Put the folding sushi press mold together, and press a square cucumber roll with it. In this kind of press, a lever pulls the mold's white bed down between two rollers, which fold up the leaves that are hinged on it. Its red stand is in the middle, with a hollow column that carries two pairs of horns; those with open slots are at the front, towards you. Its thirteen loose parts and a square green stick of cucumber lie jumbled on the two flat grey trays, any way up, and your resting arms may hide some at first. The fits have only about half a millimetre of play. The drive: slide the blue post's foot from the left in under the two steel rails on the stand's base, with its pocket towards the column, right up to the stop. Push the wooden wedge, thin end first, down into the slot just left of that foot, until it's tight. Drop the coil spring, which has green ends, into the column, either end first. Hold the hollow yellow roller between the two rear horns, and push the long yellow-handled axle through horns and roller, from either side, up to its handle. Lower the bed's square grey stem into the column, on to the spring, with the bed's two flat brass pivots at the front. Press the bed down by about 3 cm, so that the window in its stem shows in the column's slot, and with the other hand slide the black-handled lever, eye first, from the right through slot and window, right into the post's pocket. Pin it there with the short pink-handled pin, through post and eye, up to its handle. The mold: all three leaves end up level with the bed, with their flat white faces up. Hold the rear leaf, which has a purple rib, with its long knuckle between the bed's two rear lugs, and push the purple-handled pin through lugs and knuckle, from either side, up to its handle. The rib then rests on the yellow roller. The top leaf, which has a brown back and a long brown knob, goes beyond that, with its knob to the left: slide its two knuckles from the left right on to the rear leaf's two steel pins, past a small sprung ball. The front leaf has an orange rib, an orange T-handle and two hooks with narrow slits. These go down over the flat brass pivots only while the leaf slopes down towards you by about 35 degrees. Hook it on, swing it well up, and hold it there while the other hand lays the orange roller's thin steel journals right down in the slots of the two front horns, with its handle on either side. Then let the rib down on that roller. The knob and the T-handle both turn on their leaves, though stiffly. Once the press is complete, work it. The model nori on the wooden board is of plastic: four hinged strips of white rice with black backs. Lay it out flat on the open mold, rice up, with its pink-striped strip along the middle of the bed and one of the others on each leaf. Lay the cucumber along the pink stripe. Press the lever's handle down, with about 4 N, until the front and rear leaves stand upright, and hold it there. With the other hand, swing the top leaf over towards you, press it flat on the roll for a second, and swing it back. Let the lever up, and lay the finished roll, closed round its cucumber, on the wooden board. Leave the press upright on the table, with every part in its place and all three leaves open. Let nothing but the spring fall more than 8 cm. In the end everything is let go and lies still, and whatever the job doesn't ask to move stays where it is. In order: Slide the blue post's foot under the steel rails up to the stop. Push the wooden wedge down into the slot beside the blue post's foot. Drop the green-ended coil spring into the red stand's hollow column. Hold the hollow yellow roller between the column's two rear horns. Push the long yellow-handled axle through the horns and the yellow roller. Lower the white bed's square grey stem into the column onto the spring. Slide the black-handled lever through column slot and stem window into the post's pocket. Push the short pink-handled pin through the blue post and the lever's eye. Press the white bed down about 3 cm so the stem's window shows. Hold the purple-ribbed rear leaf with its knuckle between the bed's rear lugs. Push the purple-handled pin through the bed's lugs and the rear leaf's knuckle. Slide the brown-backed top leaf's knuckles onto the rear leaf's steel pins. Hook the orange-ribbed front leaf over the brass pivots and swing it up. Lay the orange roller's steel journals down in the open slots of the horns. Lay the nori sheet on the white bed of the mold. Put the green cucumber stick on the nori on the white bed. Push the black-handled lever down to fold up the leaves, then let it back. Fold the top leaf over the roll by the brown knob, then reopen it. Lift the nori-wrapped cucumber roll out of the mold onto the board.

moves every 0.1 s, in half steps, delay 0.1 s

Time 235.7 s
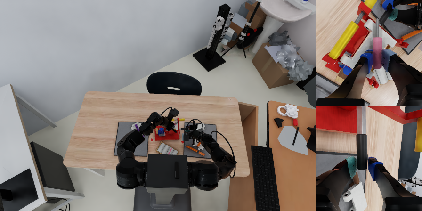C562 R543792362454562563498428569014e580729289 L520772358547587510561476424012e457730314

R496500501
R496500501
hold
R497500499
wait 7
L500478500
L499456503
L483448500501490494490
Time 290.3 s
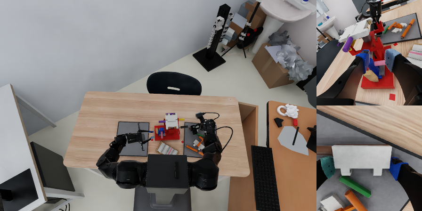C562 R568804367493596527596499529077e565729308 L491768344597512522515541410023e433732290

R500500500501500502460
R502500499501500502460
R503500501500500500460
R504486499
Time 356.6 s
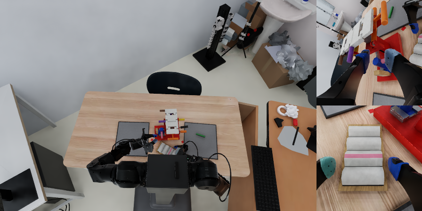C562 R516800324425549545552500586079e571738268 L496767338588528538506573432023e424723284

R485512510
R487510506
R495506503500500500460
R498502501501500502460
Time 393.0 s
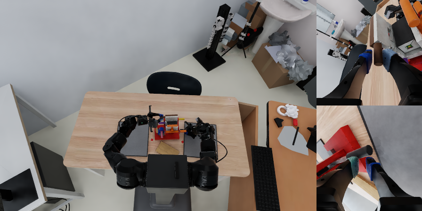C562 R541798359440577521564562455008e561735301 L505757368593524527502571430018e440727307

L498504501
hold
hold
hold
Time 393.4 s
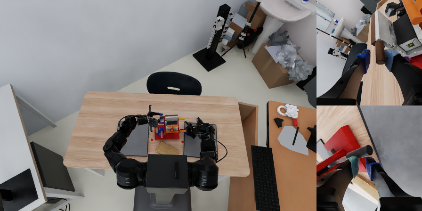C562 R541798359440577521564562455008e561735301 L505757369593525528502571430021e440727307

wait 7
L491498494500500500509
L482498488499500498509
L474496486497500499505
L473496485
L480492492
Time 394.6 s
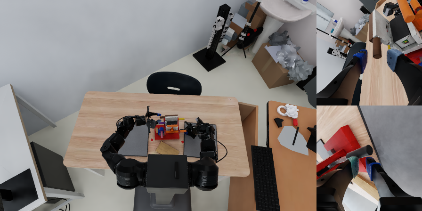C562 R541798359440577521564562455008e561735301 L501757367592526528501571430029e437726306

L484494494
L485494493
L484496494
L487496495
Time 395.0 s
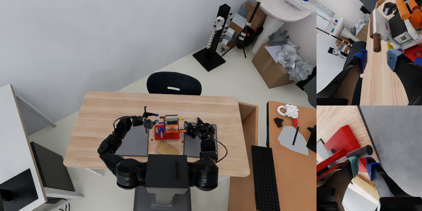C562 R541798359440577521564562455008e561735301 L498756366592526528501571430029e435724304

L487496495
L485494496
L487496495
L492498496
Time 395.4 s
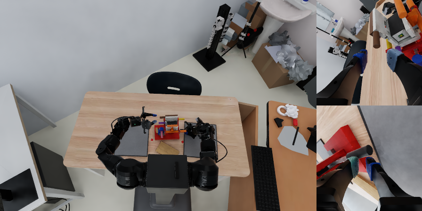C562 R541798359440577521564562455008e561735301 L495755365592526528501571430029e433724303

hold
hold
hold
hold
R500488507
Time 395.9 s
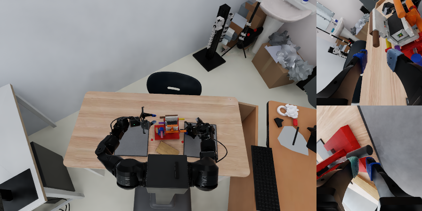C562 R541798359440577521564562455008e561735301 L494755364592526528501571429029e433723302

R499478516502500503500
R500466514
R505460507
R507454503
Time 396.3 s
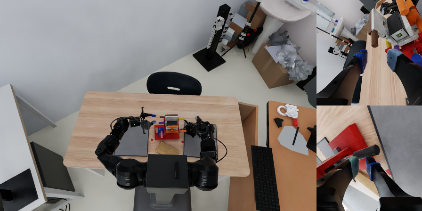C562 R540794361438576521564563456008e561735300 L494755364593526528501571429029e433724302

R509460496
R503458498
R502458499
R497458499
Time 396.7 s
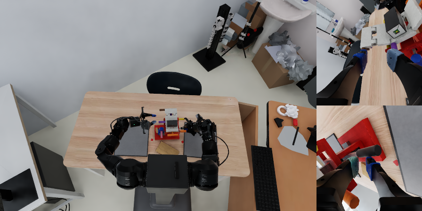C562 R539785360438576521563564456008e563737296 L494755364593526528501571429029e433724302

R497458499
R499456503
R504456502
R506474501
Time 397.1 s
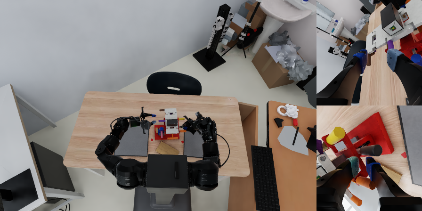C562 R538777360438576521563564456008e564737295 L494755364593526528501571429029e433724302

R506492501
R506502498
R506502498
R506500498
R507500500
R506500501
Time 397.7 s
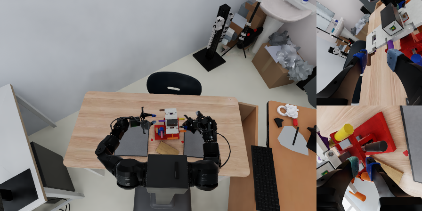C562 R538775360439576522564564456008e565737294 L494755364593526528501571429029e433724302

hold
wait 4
R503482498
R507464495
R499452496512496489500
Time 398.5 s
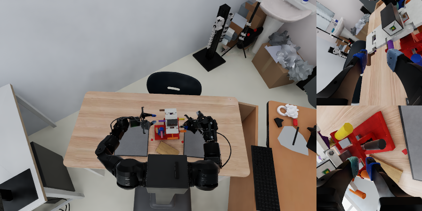C562 R539773360439576521564563456008e566737294 L494755364593526528501571429029e433724302

R485452493519492478500
R473458489522490473500
R470464489524490471500e521494485
R470472489524490471540e521492488
